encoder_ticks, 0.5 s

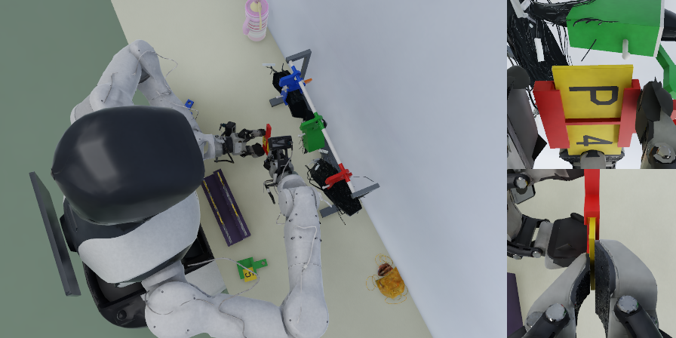R joints 2 -57 -19 -96 -1 -14 19, 397 74 205, 6 82 -57, 95 -22 -21, 2. L joints 47 -39 7 -116 -67 -50 48, 393 135 162, 95 -22 -21, 30 52 80, 60. Camera 193 -221 1330, 11 23 -97, 92 -40 1
2075,1399,1828,953,2039,1887,2263,2,2582,1602,2127,728,1281,1477,2596,60

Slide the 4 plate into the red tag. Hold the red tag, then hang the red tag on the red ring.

2062,1375,1828,972,2037,1896,2256,0,2581,1603,2129,729,1278,1476,2594,19
